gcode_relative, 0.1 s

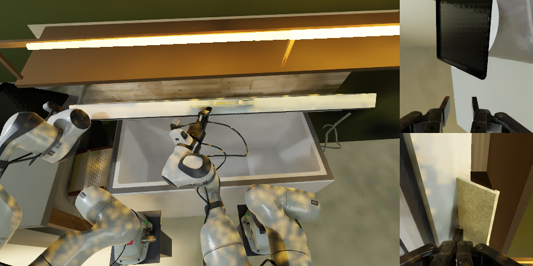R 389 -78 423, 88 -47 0, 0 0 100, 0. L 310 641 418, 19 83 -52, -12 -51 -85, 34. Camera -172 -8 1152, 52 -3 -85, -6 -100 0

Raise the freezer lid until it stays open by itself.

T1 G91 G1 X9.8 Y0.1 Z6.9 A0.7 B1.1 C-0.3 S0.0
T2 G91 G1 X0.0 Y0.0 Z0.0 A0.0 B0.0 C0.0 S34.1
